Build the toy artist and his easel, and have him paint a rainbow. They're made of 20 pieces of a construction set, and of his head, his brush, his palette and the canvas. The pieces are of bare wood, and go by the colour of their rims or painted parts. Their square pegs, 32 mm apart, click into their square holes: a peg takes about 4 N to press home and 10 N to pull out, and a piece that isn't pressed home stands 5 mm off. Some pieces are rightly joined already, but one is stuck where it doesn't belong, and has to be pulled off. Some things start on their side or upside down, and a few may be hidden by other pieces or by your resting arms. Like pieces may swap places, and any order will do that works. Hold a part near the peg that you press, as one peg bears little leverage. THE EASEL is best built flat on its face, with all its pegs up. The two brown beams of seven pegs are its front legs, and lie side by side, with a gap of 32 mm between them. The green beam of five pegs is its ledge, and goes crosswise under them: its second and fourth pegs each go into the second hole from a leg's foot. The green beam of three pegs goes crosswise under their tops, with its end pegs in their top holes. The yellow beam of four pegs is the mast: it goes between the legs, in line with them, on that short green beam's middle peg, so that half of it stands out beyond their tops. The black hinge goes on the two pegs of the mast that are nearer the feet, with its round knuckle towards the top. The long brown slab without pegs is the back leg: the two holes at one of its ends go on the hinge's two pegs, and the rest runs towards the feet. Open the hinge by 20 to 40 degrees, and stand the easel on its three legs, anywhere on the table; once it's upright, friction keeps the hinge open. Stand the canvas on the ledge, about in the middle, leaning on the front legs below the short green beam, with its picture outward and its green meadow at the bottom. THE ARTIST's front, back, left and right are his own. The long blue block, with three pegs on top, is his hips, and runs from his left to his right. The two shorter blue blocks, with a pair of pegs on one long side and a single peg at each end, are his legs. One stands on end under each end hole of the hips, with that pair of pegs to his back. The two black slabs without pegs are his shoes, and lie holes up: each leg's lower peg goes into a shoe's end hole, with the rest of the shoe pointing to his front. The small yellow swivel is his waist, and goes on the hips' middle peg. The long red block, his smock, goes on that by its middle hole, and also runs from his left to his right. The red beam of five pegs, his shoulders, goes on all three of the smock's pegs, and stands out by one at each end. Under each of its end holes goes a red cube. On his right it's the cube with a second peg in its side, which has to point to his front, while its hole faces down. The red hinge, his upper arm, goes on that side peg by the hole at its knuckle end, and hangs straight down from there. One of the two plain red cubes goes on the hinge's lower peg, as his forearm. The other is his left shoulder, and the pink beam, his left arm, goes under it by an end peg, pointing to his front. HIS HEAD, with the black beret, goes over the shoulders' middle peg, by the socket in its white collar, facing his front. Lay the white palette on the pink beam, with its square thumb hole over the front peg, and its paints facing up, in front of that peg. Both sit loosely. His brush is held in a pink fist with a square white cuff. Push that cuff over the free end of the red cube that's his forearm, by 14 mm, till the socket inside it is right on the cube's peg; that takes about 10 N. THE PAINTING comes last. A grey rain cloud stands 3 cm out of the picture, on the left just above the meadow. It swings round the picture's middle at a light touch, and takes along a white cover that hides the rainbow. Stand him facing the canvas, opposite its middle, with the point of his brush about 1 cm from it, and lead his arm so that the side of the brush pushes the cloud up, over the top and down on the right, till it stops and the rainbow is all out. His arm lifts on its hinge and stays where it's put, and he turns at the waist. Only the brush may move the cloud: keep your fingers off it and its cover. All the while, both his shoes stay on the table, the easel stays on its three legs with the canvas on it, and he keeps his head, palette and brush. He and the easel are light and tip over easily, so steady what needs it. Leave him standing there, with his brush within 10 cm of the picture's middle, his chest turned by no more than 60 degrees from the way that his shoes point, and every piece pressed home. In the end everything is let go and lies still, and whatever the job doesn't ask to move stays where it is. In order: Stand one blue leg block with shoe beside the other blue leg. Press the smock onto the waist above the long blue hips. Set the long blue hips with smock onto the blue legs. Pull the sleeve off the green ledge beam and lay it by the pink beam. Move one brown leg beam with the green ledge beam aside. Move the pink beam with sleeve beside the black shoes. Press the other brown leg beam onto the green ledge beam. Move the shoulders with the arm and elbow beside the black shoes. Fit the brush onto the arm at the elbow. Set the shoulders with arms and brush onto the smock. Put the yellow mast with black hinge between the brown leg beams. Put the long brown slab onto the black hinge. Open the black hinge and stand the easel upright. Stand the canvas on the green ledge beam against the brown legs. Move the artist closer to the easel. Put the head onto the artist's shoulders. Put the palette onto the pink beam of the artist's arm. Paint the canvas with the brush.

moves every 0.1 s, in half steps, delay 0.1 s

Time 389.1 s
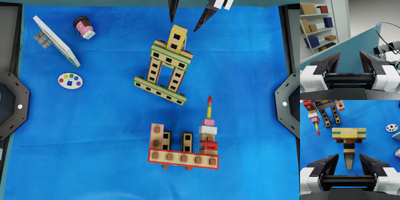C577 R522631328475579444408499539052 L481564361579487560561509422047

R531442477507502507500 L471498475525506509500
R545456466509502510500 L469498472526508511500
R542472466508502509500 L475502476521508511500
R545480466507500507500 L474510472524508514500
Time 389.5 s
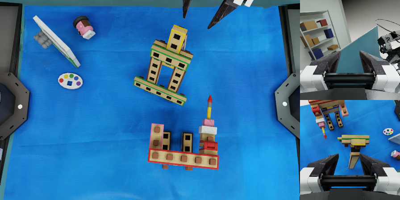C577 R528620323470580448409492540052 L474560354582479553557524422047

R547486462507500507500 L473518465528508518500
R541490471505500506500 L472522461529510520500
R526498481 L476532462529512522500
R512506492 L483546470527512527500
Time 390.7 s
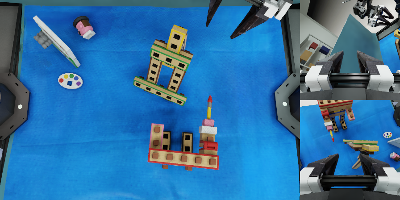C577 R538616316466580451409485539052 L464576335597502525514578439033

R497508506 L496600520497508541500
R496510504 L493602525494506541500
R496510504 L492602529491506541500
R496510504 L489602532488506541500
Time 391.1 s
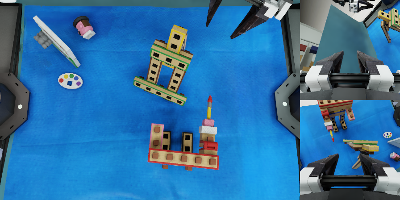C577 R538616316466580451409485539052 L462590336595524520491582443033

R497510506 L486600535484504539500
R497510506 L491568525488502525500
R497510506 L486562526488502525500
R496510504 L482570528486504529500
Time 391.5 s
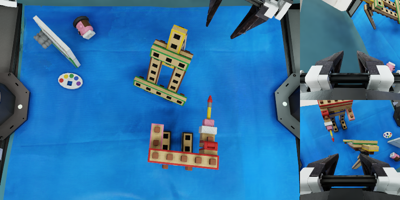C577 R538616316466580451409485539052 L459605340588545515472575441033

R496508504 L486556526488500522500
R496510504 L482558525486500524500
R497510506 L476566525482502528500
R497508506 L479554522485502522500
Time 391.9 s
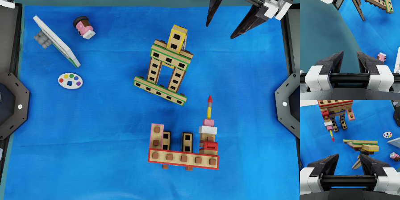C577 R538616316466580451409485539052 L455615342580560510458567438033

R497510506 L474556522483500523500
R496510504 L467562520482502528500
R496510504 L475548517484500521500
R496510504 L468550516483500523500
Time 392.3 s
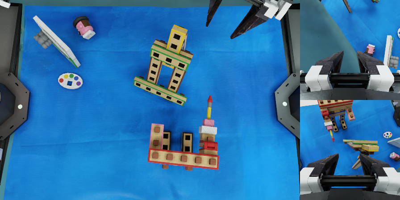C577 R538616316466580451409485539052 L449625345569572504447554435033

R498508504 L460556515482500528500
R498508504 L470546514484498521500
R497510503 L464546514482498522500
R496510504 L454552509479500527500
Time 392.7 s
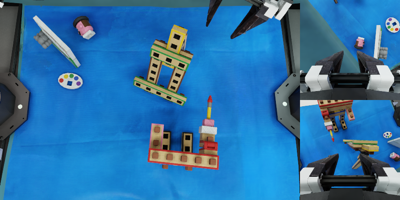C577 R538616316466580451409485539052 L443632346557582497439541433033

R497508506 L466540510482500519500
R497510506 L461540508481500520500
R497508506 L450544505478500526500
R496510504 L440548503475500532500
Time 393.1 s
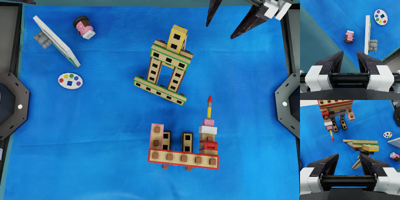C577 R538616316466580451409485539052 L435639347545589489433525431033

R496510504 L443542503476498527500
R497510506 L459532503481498520500
R497508506 L476534500487498512500
R497508506 L490538498488498508500
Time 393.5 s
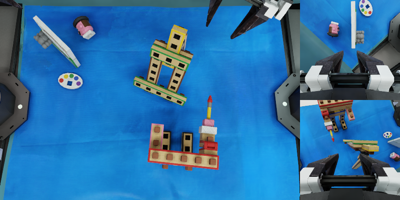C577 R538616316466580451409485539052 L425645347530593479430507429033

R496510504 L496540496490498504500
R496510504 L497540494490500504500
R496508504 L497536494491498502500
R498508504 L499528496493498501500
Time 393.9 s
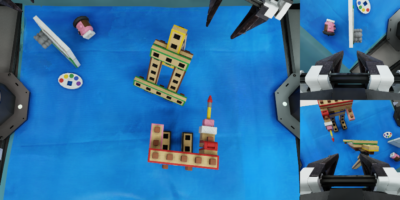C577 R538616316466580451409485539052 L424649347527593476430502429033

R497510506 L502528493493500501500
R497510506 L503528492493500501500
R497510506 L503530492493500498500
R496508504 L507530490493500498500
